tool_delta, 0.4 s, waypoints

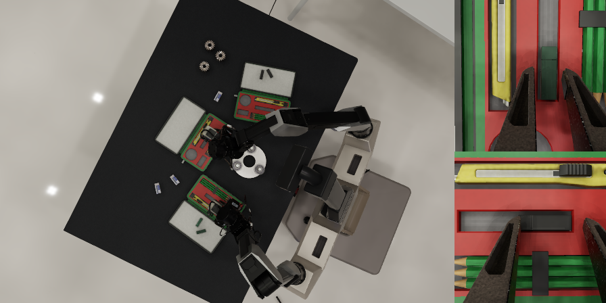R -60 1435 146, -53 76 38, 56 -3 83, 45. L -31 1429 -138, -48 81 35, 59 -1 81, 18. Camera 1464, 0 100 6, 100 0 0

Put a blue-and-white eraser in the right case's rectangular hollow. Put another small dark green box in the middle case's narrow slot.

R543575489504493498508 L521448474503507496522
